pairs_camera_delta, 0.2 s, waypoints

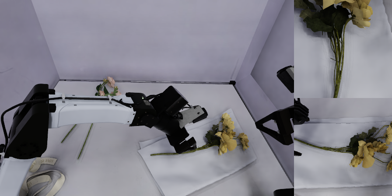R 305 49 418, -29 13 95, 92 -25 32, 95. L 139 132 620, 64 45 62, 26 63 -73, 95. Camera 660, 2 -76 -65

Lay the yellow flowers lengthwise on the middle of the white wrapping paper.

R: position x=+0 y=+0 z=+0 rotation rx=+0.0 ry=+0.1 rz=+0.0 | L: position x=-1 y=-4 z=+0 rotation rx=+0.1 ry=-0.1 rz=-0.5 grip=+1
